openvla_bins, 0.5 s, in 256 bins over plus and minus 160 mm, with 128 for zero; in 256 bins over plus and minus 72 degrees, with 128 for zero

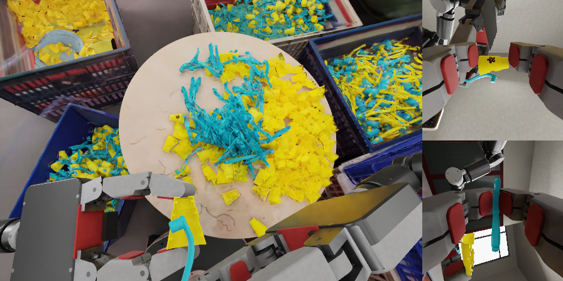R -27 151 151, -86 23 -46, 32 -46 -83, 11. L -29 97 245, 95 -18 -27, -10 -96 26, 51. Camera 668, 9 -28 -96

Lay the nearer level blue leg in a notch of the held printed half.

115 135 139 127 135 138 27 128 128 128 128 128 128 122
